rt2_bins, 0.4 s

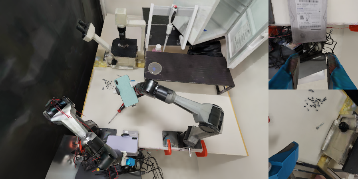R 270 60 166, 45 34 -83, 72 41 56, 59. L -142 62 75, 1 -23 -97, -3 -97 23, 65. Camera -124 40 899, 46 1 -89, 5 -100 2

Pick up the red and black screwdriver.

0 98 144 103 100 135 154 151 129 128 128 128 128 128 140
